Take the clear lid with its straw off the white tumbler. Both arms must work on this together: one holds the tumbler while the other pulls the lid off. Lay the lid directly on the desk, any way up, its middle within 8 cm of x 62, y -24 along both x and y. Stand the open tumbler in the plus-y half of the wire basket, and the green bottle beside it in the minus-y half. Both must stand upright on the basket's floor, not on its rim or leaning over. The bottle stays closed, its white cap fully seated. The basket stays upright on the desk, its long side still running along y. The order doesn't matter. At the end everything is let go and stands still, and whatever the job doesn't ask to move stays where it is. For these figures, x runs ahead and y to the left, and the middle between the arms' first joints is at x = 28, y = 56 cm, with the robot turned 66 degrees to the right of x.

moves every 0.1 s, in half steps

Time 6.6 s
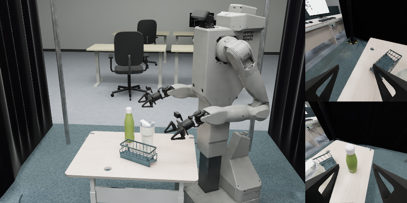C520 R480686746411536472470499595089e633676790 L523690627414538467464501593089e670676688

R505508493499494502500 L497502509501508503460
R507518487497490501500 L493506527503518503460
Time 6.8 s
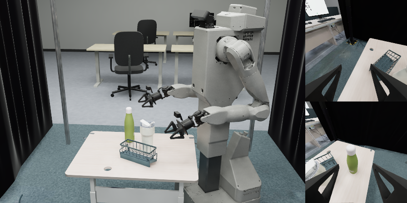C520 R480686745411534470468500595089e633676791 L522689628412536469467501595065e671676687

R512530485497486501500 L489508536504528506466
R515536482497484503500 L488512540504534508486
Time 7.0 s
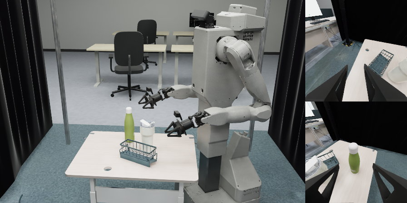C520 R481689743412533464463501593089e633676793 L521689631408533479477499597041e672675683

R517540476496480505500 L488514545504536508500
R519546475497476503500e492492548 L488514545504536508500
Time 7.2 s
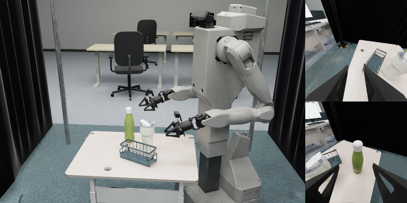C520 R483692740415530457455502589089e633675797 L520690635405530491490497599040e674675677

R519548475497476503500e487494548 L488514547506536508500
R518546479496476505500 L486514546506536508500
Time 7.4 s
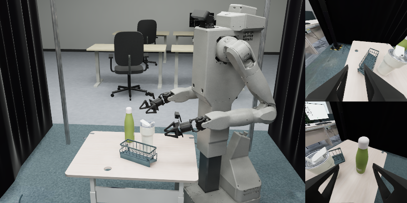C520 R485696737419528449447503585089e631674802 L519691640404527504503495600040e675675671

R517546476496476505500 L485510543505536510500
R518546474497476503500 L485508543503536510500
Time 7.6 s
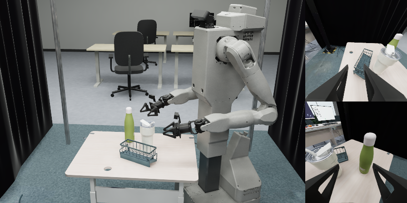C520 R487701735423525441440503580089e630674805 L517691644404523517516494599040e674675666

R518544474496478505500 L485510543504536508500
R515542476496478505500 L485508543506538508500
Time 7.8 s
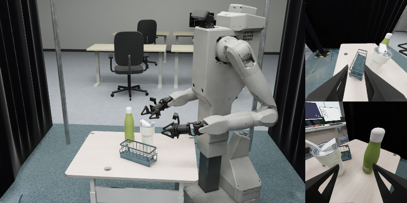C520 R489705732428523434433503574089e628674807 L516692649407519530529493595040e672675661

R516544474496476505500 L483508541505536510500
R513542475496476505500 L484508539503536510500
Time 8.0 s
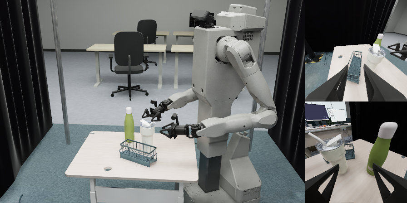C520 R492710729434520428427503568089e625674809 L514693653411515542542493591040e669676655

R513542475496478505500 L485508541503536510500
R513542475495478507500 L483508541503536510500
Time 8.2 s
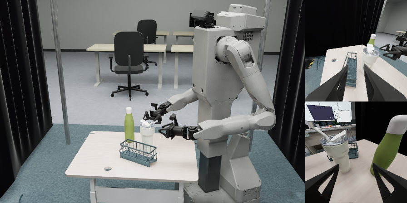C520 R494714726440517422421503561089e622675811 L513693658416511554553494584040e665676651

R514542473494476504500 L484506539505536510500
R513544475496476505500 L483506541505536510500
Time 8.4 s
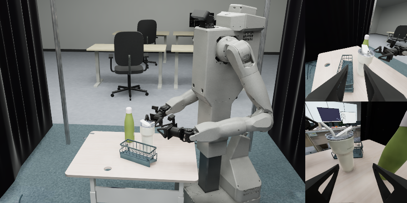C520 R496718723447515416416503554089e619675812 L512694662424507565564495576040e659677647

R508538477495478507500 L482506538503534510500
R508534477496482505500 L484506534504530508500
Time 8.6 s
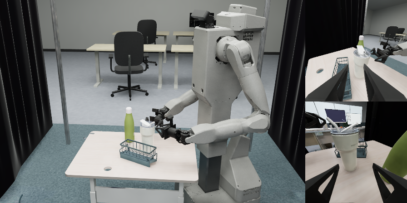C520 R497722721453512412412502547089e615676812 L510695666432504573573496568040e654678645

R503526484497488503500 L488502523502522505500
R505520487497490501500 L491504520502518505500
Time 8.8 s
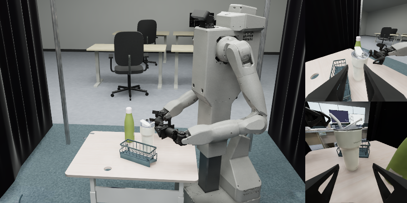C520 R498724719457511410410502543089e613677811 L509694668437501578578498563040e650679643

R504518489499490502500 L494504523502520505500
R504516489499490504500 L494506523503518503500
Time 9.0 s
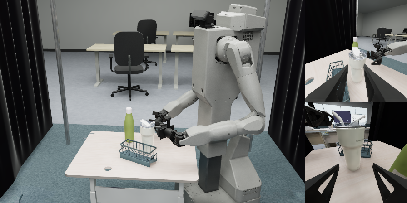C520 R499726718461510409408501540089e611677811 L509695671443500582582499557040e647679642

R501512492499492504500 L492502516503514503500
R501512492499494502500 L495502515501512503500
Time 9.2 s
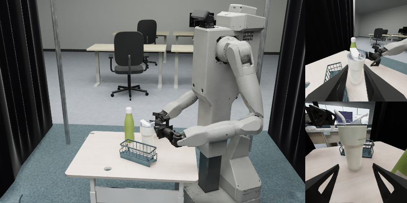C520 R500727718463509408407500537089e609678811 L508695672446499584584500554040e644679641

R501512492499494502500 L495504515501512503500
R503512491497494501500 L497502520501514503500
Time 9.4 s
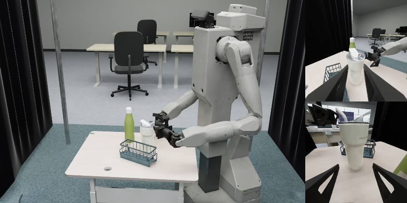C520 R500728717465508407406500535089e608678811 L508696673450498587587501550040e642679640

R503512492497494501500 L496504518501512503500
R499506496 L497500509502506501500
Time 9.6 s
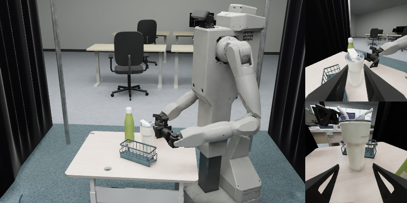C520 R501729716467508406406500533089e607678810 L507696674453498588588502548040e640680640

R497502497 L500500506
L504502508
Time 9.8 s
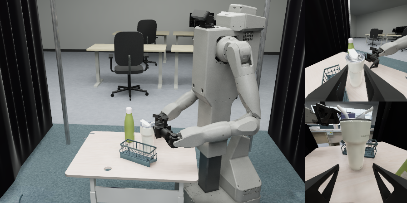C520 R500729716467508406406500533089e607679810 L507695674453497588588502547040e639680640

L504504508
L502504505
L502502505
L502502505
L502502505
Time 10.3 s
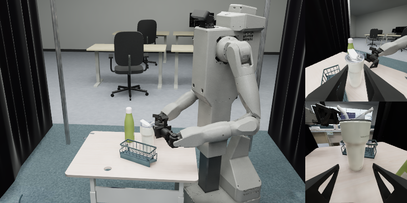C520 R500729716467507406406500533089e607679810 L507695674453497588588502547040e639680640

hold
hold
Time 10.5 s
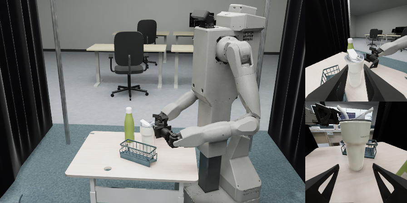C520 R500729716467507406406500533089e607679810 L507695675453497588588501547040e639680640

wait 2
R495500483 L498500512
R490498469 L494500523
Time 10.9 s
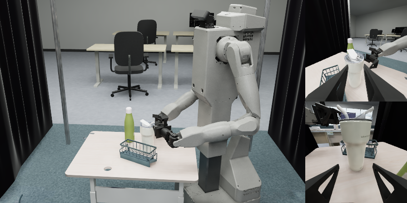C520 R500730715467508406405500533089e606679809 L507696676453497588588501547040e639680641

R481496453 L492500533
R478494443 L490500535
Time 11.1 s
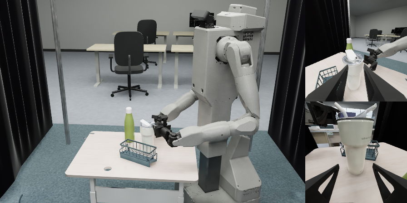C520 R498729710467508406405500533089e604680807 L507696679454497589589500546040e639680642

R475494438 L485498537
R477496439 L482498538
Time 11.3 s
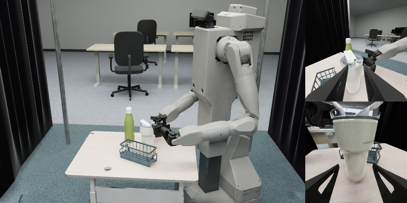C520 R496729704467507406405500533089e602682803 L506696683454497589589500546040e638681644

R479498446 L481494536
R479498450 L483496530
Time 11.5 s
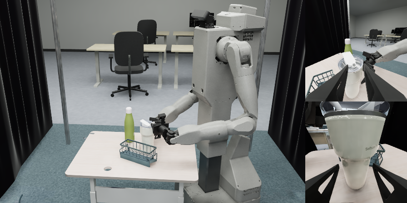C520 R494729699467507406405500533089e600683799 L504696687454497589589500546040e637682646

R484498462 L487496519
R488500473 L490496511
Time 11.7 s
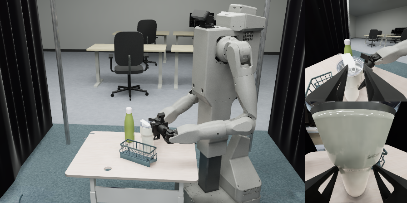C520 R493728695467507406405500533089e598683796 L503696689454496589589500546040e636682647

R493500485 L492498506
R497502490 L492498506
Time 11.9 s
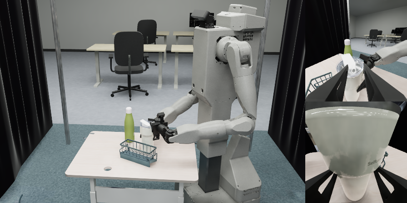C520 R492728694467507406406500533089e597684795 L503696689454496589589501546040e635682647

R500502494 L494500504
R501502496
